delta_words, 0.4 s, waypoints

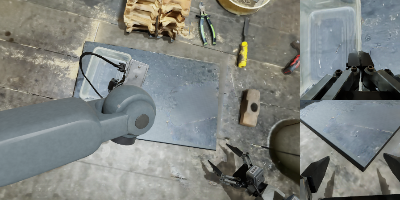R 302 640 -47, -53 54 66, 80 5 60, 89. L -26 607 184, -8 89 45, 96 20 -22, 2. Camera 699, 10 97 20, 99 -10 0

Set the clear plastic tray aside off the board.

R right 0 tipaway 0 open 1 L left 151 down 7 away 60 ccw 3 close 2
